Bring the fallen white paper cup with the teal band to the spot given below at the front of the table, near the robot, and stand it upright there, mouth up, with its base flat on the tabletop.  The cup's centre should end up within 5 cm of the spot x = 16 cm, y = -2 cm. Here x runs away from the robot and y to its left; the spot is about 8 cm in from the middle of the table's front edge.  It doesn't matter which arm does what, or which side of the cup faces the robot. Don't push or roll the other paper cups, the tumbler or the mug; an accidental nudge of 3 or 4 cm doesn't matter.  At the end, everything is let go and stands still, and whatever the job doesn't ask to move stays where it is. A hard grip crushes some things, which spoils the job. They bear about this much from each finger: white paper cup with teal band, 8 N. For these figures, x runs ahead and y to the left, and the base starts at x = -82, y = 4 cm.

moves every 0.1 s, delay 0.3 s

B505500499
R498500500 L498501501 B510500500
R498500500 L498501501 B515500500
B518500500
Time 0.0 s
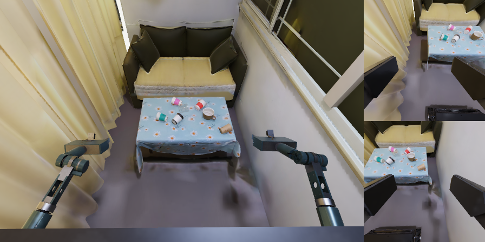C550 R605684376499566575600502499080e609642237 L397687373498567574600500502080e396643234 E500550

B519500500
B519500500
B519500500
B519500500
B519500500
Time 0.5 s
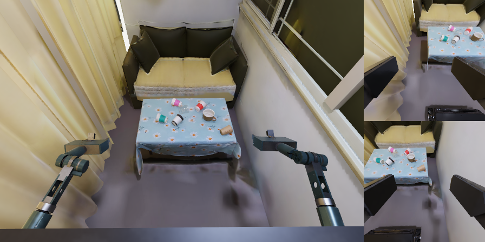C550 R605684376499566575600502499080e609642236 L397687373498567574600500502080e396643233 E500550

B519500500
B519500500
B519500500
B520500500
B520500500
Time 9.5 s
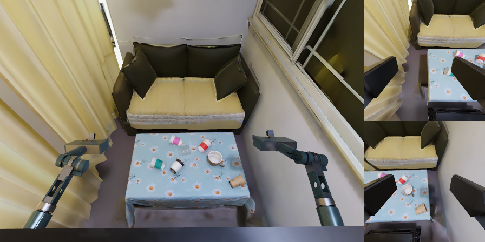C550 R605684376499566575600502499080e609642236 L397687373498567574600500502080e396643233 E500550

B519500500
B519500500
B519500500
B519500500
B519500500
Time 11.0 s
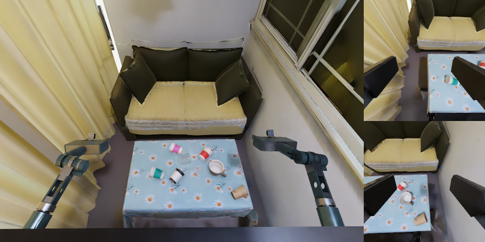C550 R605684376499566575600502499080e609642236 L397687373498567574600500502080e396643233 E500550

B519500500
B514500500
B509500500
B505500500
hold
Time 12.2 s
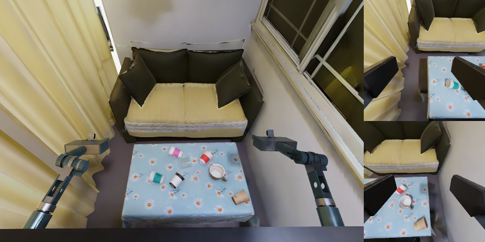C550 R605684376499566575600502499080e609643236 L397687373498567574600500502080e396643233 E500550

R500518500e500518500 L500518500e500518500
R500518500e500518500 L500518500e500518500
R500518500e500518500 L500518500e500518500
R500518500e500518500 L500518500e500518500
R500518500e500518500 L500518500e500518500
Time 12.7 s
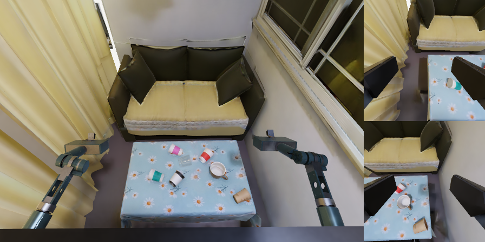C550 R605684377499566575600502499080e609642236 L397687373498567574600500502080e396643233 E500550

R500518500e500518500 L501518500e500518500
R500518500e500518500 L500518500e500518500
R500518500e500518500 L500518500e500518500
R500518500e500518500 L500518500e500518500
R500518500e500518500 L500518500e500518500
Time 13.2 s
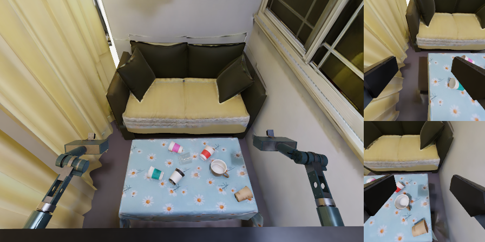C550 R605684377499566575600502499080e609642236 L397687373498567574600500502080e396643233 E500550

R500518500e500518500 L500518500e500518500
R500518499e500518499 L500518500e500518500
R500518499e500518499 L500518500e500518500
R500518500e500518500 L500517500e500518500
R500518500e500518500 L500518500e500518500
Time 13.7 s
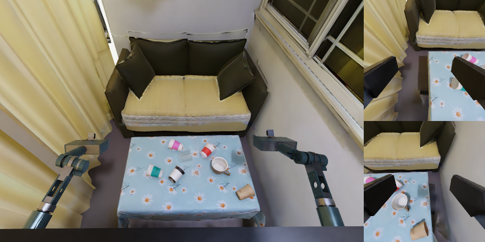C550 R605684377499566575600502499080e609642236 L397687373498567574600500502080e396643233 E500550

R500518500e500518500 L500518501e500518501
R500518500e500518500 L500518500e500518501
R500518500e500518500 L500518500e500518500
R500518500e500518500 L500518500e499518500
R501518500e500518500 L500518500e499518500
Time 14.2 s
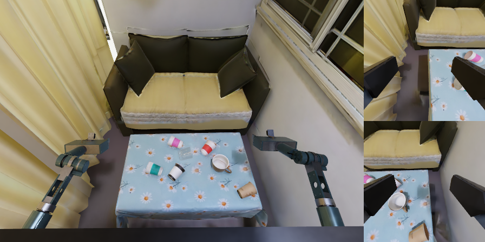C550 R605683377499566575600502499080e609642236 L397687373498567574600500502080e396643233 E500550

R500518500e500518500 L500518500e500518500
R500518500e500518500 L500518500e500518500
R500518500e500518500 L500518500e500518500
R500518500e500518500 L500518500e500518500
R500518500e500518500 L500518500e500518500
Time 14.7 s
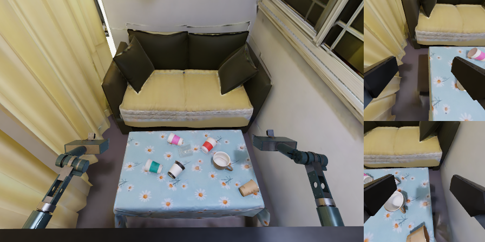C550 R605683377499566575600502499080e609642236 L397687373498567574600500502080e396643233 E500550

R501518500e500518500 L500518500e500518500
R500518500e500518500 L500518500e500518500
R500518499e500518499 L500518500e500518500
R500518499e500518499 L501518501e500518501
R500519500e500518500 L500518500e500518500
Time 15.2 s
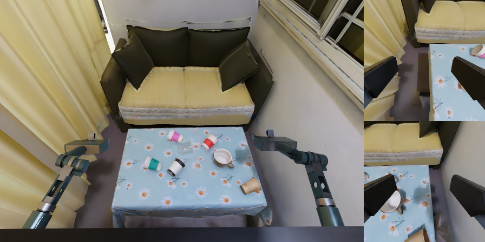C550 R605683377499566575600502499080e609642236 L397687373498567574600500502080e396643233 E500550

R500518500e500518500 L500518500e500518500
R500518500e500518500 L500518500e500518500
R500518500e500518500 L500518500e500518500
R501518500e500518500 L500518500e500518500
R500518500e500518500 L500518500e500518500
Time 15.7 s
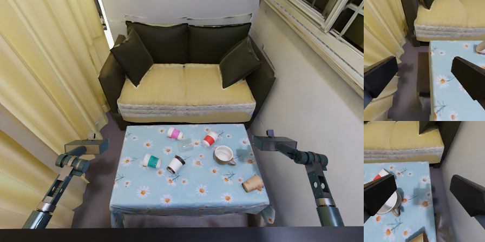C550 R605683377499566576600502499080e609642236 L397687373498567574600500502080e396643233 E500550

R500512500e500512500 L500512500e500512500
R500506500e500506500 L500506500e500506500
R500504500e500503500 L501503500e500503500
R500504500e500504500 L500503500e500504500
R500503499e500505500 L500503500e500505501
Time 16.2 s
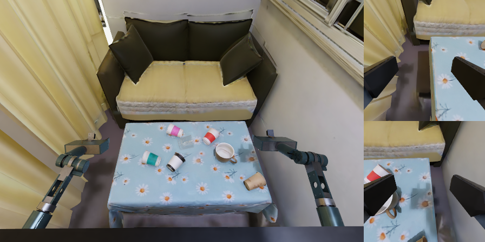C550 R605684377500566575600502499080e609643236 L397687373498567574600500502080e396643233 E500550

R500503499e500506500 L500503500e500506501
R501504500e500505500 L500504501e500505501
R500503500e500504500 L500503500e500504501
R500503500e500505500 L501503500e500505500
R500503500e500506500 L500503500e500506500
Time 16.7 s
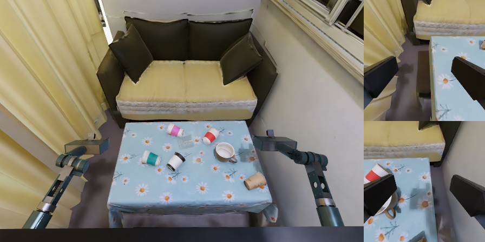C550 R605684377500566576600502499080e609643236 L397687373498567574600500502080e396643233 E500550

R500504500e500505500 L500504500e500505500
R500503500e500504500 L500503500e500504500
R500503500e501505500 L500503500e500505500
R500503500e501505500 L500503500e499506501
R500504500e500504500 L500504501e500504500
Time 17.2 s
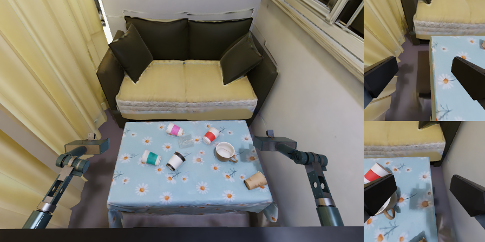C550 R605684377499566575600502499080e609643236 L397687373498567574600500502080e396643233 E500550

R500503499e500503500 L500503500e500503500
R500503499e500504500 L500503500e500504500
R500503500e500505500 L501503500e500505500
R500503500e500506500 L500503500e500506500
R500504500e500505500 L500504500e500505500
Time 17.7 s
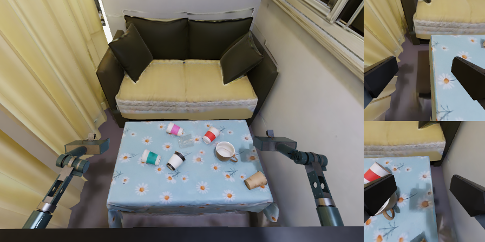C550 R605684377500566576600502499080e609643236 L397688373498567574600500502080e396643233 E500550

R500502500e500503500 L500502500e500503500
Re500503500 Le500503500
Re500503500 Le500503500
Re501503500 Le499503500
Re501503500 Le499503500
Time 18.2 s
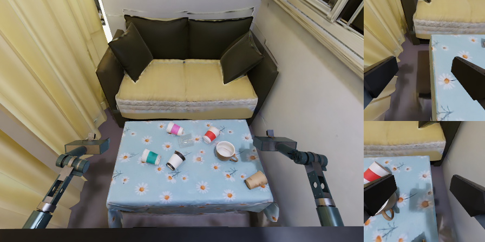C550 R605684377499566575600502499080e609642236 L397687373498567574600500502080e393642234 E500550

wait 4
L506502499499505501500
L511503499498509502500
L517504498497515505500
L523505497496520506500
L524504497496521506500
L523504498496521506500
L524504498496522506500
L523503498496521506500
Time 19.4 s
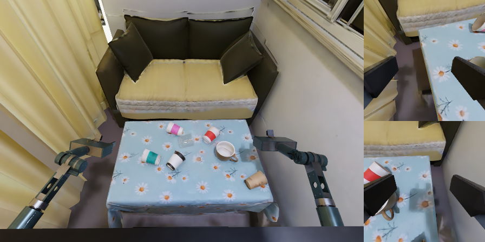C550 R605684377499566575600502499080e609642236 L408690371514572568596507473080e380639239 E500550

L523503498496521506500
L523502498497521506500
L523503498496521506500
L524503498496521506500
L524502499496521506500
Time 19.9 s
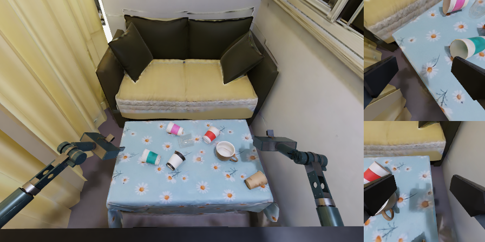C550 R605684377499566575600502499080e609642236 L422692369531579552576512436080e366632253 E500550

L523503499496521506500
L524503500496521506500
L524503500497521505500
L524504499497521505500
L523505499496520506500
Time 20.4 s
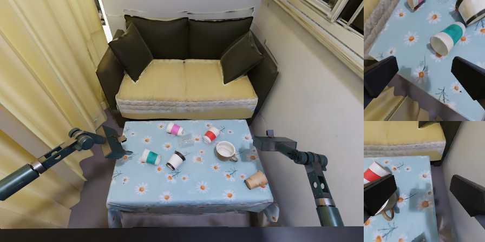C550 R605684377499566575600502499080e609642236 L433694367538586532546513412080e364625269 E500550

L524505499496521505500
L524506499496521505500
L523508499496521506500
L522510499496521506500
L519508500497517504500
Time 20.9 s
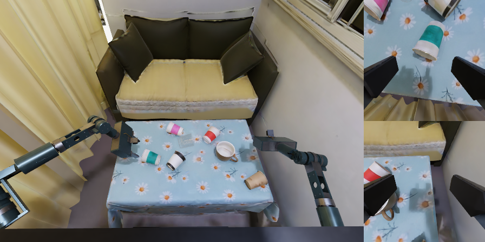C550 R605684377499566575600502499080e609642236 L447698365537593507502507400080e375618288 E500550

L515507500498512503500
L510506499499508502500
L506504500499505501500
L503502500
Le504504498
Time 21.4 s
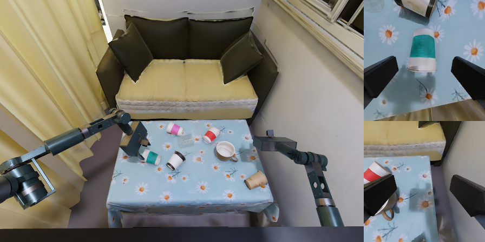C550 R605684377499566575600502499080e609642236 L455703364530595493475501403080e389613299 E500550

Le503504497
hold
hold
hold
L502506500
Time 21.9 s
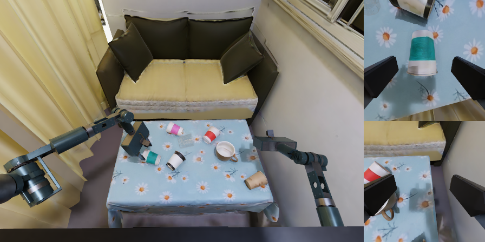C550 R605684377499566575600502499080e609642236 L456703364529595491471500404080e392612300 E500550

L504511501
L506516501
L507520501
L505522499
L504522499
L503518499
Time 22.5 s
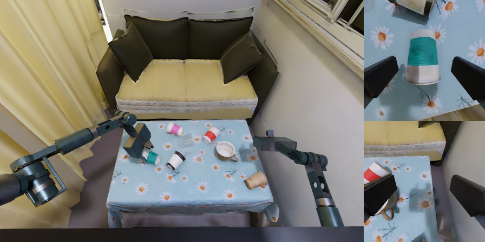C550 R605684377499566575600502499080e609642236 L458709364529595491471500404080e396613300 E500550

L503514499
L502511499
L502507500
L501505500
L501503500
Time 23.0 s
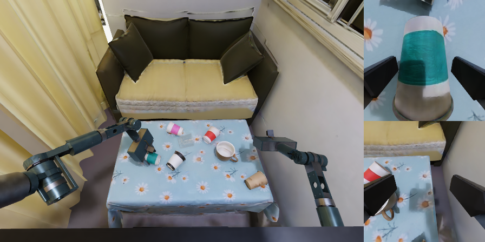C550 R605684377499566575600502499080e609642236 L460719364529595491471500404080e404612301 E500550

hold
hold
hold
hold
hold
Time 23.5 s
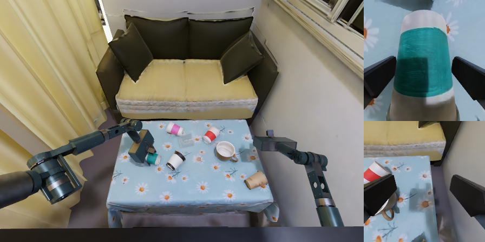C550 R605684377499566575600502499080e609642236 L460720364529595491471500404080e407611302 E500550

L501501500
L501501500500500500495
L500500500500500500495
L500500500500500500495
L500501499500500500495
L500501499500500500495
L501500501500500500495
L500501500500500500495
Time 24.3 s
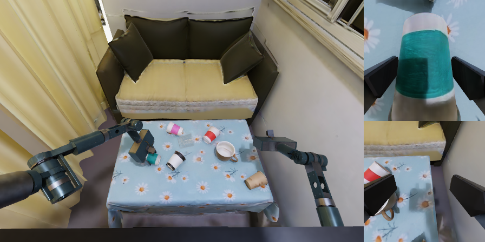C550 R605684377499566575600502499080e609642236 L461720364529595492471500404074e407611302 E500550

hold
hold
hold
hold
hold
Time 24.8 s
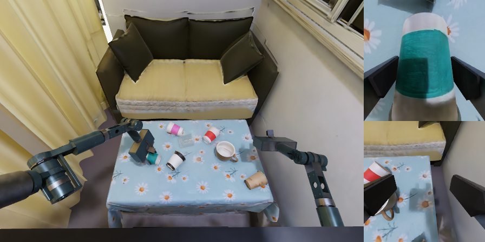C550 R605684377499566575600502499080e609642236 L461720364529595492471500404069e406611301 E500550

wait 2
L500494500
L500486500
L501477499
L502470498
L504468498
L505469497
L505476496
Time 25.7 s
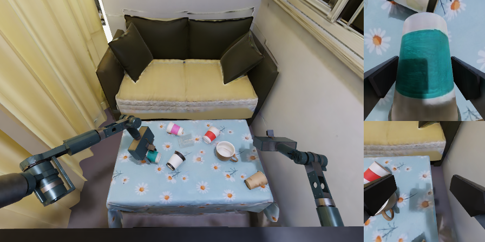C550 R605684377499566575600502499080e609642236 L462712364530595491471500404069e401613300 E500550

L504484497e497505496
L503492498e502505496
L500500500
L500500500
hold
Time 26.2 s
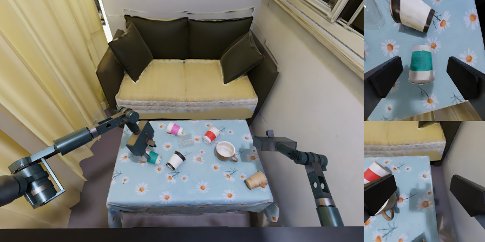C550 R605684377499566575600502499080e609642236 L463699362529595491471500404066e395613299 E500550

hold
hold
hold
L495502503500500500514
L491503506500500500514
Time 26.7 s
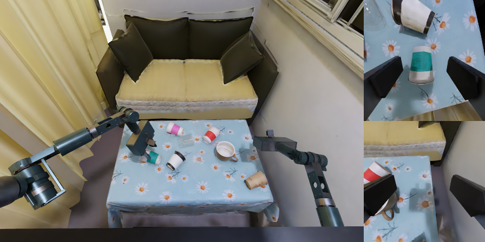C550 R605684377499566575600502499080e609642236 L464698362529595491471500404066e395614299 E500550

L490506508
L489510509500501500500
L493516506
L498520502
L501522500
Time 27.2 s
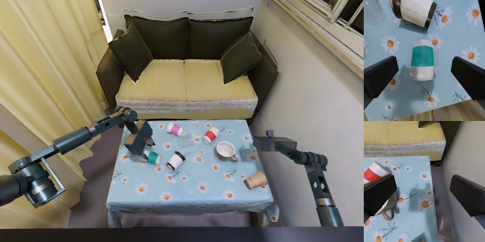C550 R605684377499566575600502499080e609642236 L459702365529595491470500405080e396613299 E500550

L503522499
L503522498
L504522499
L503519499
L503514499
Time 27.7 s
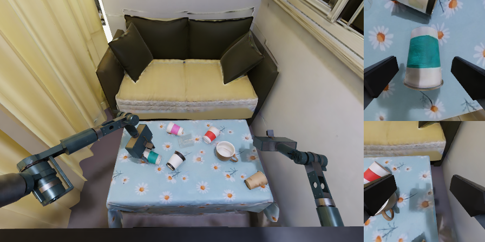C550 R605684377499566575600502499080e609642236 L459712365529595491470500405080e401612300 E500550

L502510499
L502508500
L501505500
L501502500
hold
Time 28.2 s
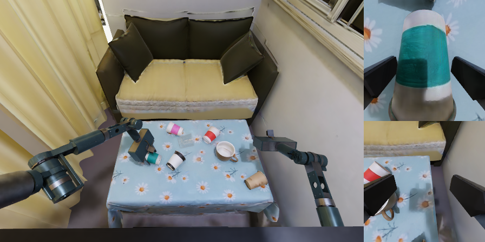C550 R605684377499566575600502499080e609642236 L460720365529595491470500405080e408611302 E500550

hold
hold
hold
L501501499
L503501499
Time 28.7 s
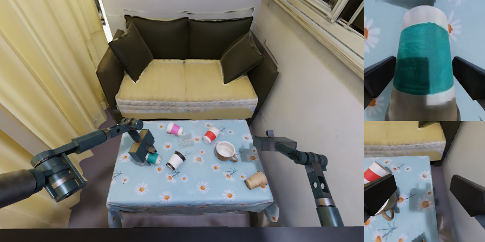C550 R605684377499566575600502499080e609642236 L460721365529595491470500405080e409610302 E500550

L503502499
L502501499500501500495
L501500500500501500495
L500501500500500500495
L500501500500500500495
L500501500500500500495
L500500500500500500495
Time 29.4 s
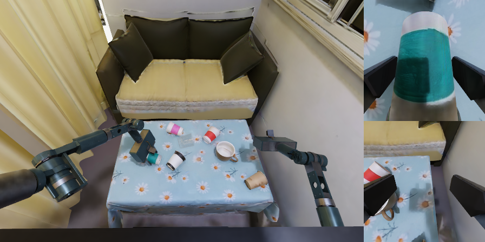C550 R605684377499566575600502499080e609642236 L462721365529595491470500405075e410610302 E500550

L500500500500500500495
hold
hold
hold
hold
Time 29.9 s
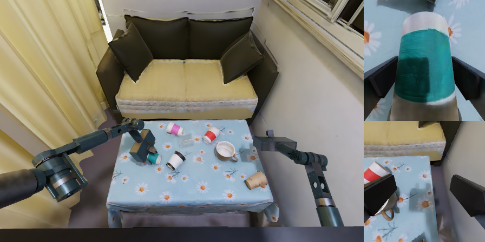C550 R605684377499566575600502499080e609642236 L462721365529595491469500405068e410610302 E500550

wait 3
L500497500
L500494500
L501489500
L500485499
L501479499
L502473499
L504472497
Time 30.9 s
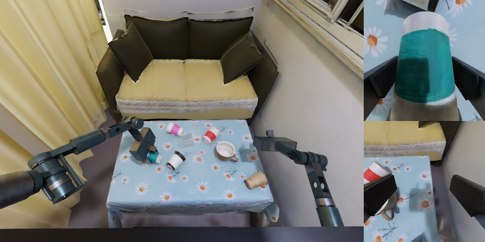C550 R605684377499566575600502499080e609642236 L463716365530595491470500405068e406611301 E500550

L505472496
L504480496
L504485497
L502492498
hold
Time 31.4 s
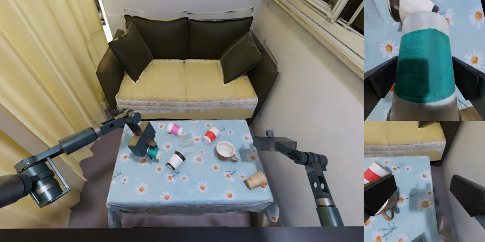C550 R605684377499566575600502499080e609642236 L465701363530595491469501405068e398613300 E500550

hold
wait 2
L504500497503503502500
L508499494507507503500
L513497490512511504500
L517497486515514506500
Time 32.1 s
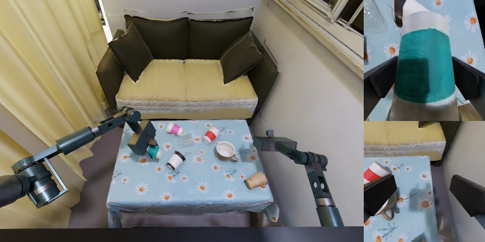C550 R605684377499566575600502499080e609642236 L465699362528596492468502405068e396615298 E500550

L517498485515515506500e504523478
L519497484515516506500e508526474
L521498482515515505500
L520498483516516506500
L519499483515516506500e507519477
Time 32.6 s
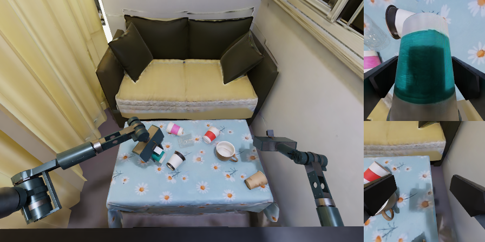C550 R605684377499566575600502499080e609642236 L473697356518598513444521419068e396622291 E500550

L519499485515515506500e511522472
L520500484515515506500
L520500483515516506500
L520500483515516506500e507518471
L519501484515515506500e512523459
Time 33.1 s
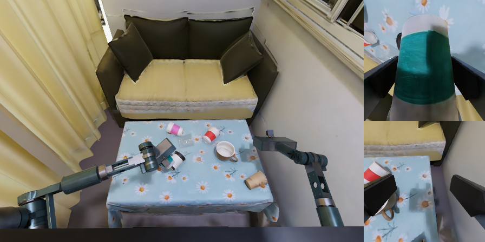C550 R605684377499566575600502499080e609642236 L483695349514592535423533445067e398630280 E500550

L520504481514515505500
L519504482515515506500
L519505482515515506500e509515459
L518506482514515506500e507513460
L518508481514515506500
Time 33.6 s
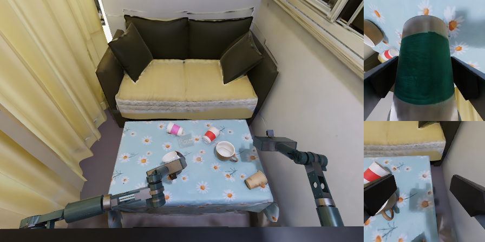C550 R605684377499566575600502499080e609642236 L494694342518578560407534485067e402638264 E500550

L517509484515515507500
L518511484515515507500e501506476
L516513485516515506500e500505478
L513517487515515506500
L511520489515515507500
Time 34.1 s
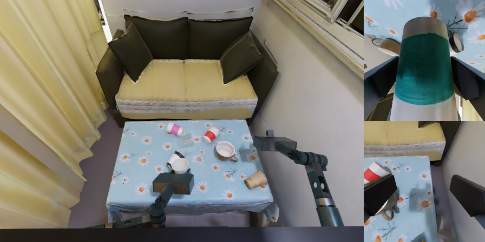C550 R605684377499566575600502499080e609642236 L504696334529562573404523519067e403642251 E500550

L507524493512511505500e502501496
L504527496508507504500e508502494
L501526498504504503500
L501523499503504502500
L500518500e510501496
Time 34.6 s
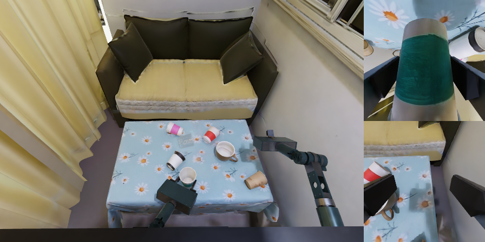C550 R605684377499566575600502499080e609642236 L511706329543545578411504546067e403643246 E500550

L500513501e511502488
L499511500
L500508500
L500506500
L500504500e508502486
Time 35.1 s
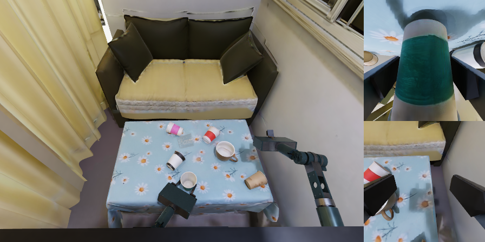C550 R605684377499566575600502499080e609642236 L511715328545543578413500550067e408643245 E500550

L500502500e507502485
L497502501
hold
hold
L500501500500500500513
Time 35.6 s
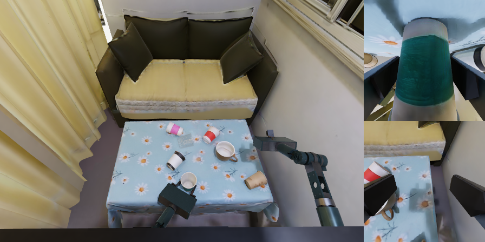C550 R605684377499566575600502499080e609642236 L512717329545543578413500550067e410643242 E500550

L500501500500500500513
hold
hold
hold
hold
